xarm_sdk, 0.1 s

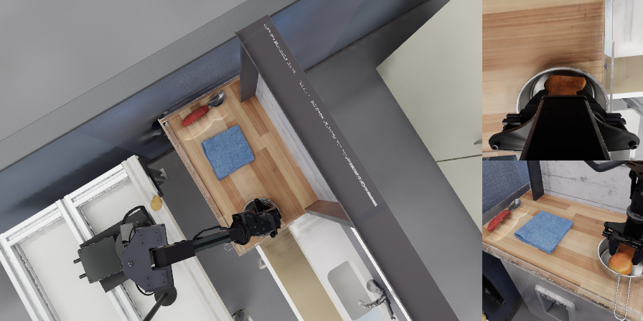R 305 -60 24, 0 0 -100, 4 -100 0, 30. Camera 278 20 956, 3 8 -100, 92 -39 0
arm.set_servo_cartesian([304.6, -60.1, 24.1, 179.7, 0.0, 2.2])
arm.set_gripper_position(497)

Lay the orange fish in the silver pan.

arm.set_servo_cartesian([303.2, -60.6, 15.8, 179.9, 0.8, 2.0])
arm.set_gripper_position(278)
